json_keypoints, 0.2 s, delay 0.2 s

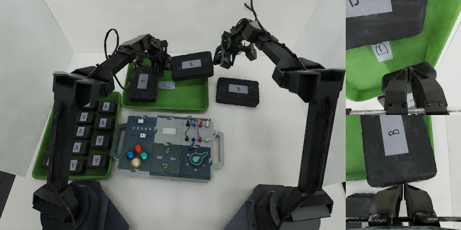R 560 -154 105, 10 36 -93, 99 -12 5, 0. L 555 36 74, 19 -37 -91, 96 -11 24, 0. Camera -3 0 746, 44 3 -90, 1 -100 -2
{"right": {"points": [548.6, -196.7, 216.8, 550.1, -152.7, 104.8, 569.9, -155.2, 105.8]}, "left": {"points": [532.8, 80.1, 183.6, 564.9, 34.9, 76.7, 545.6, 37.2, 71.8]}}

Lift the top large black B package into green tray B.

{"right": {"points": [552.9, -124.8, 210.8, 551.8, -78.4, 99.7, 571.8, -79.9, 100.6]}, "left": {"points": [535.9, 77.4, 200.2, 567.5, 25.8, 96.1, 548.6, 29.0, 90.6]}}
